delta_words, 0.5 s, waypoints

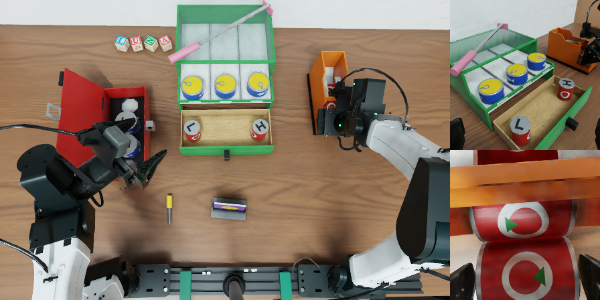R 315 735 338, -1 88 48, 100 0 2, 73. L -144 549 208, 69 20 70, 71 0 -70, 94. Camera 785, 2 95 32, 100 -3 0

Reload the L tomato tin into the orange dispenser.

R right 1 down 3 tipaway 0 close 40 L right 0 tipaway 0 open 1
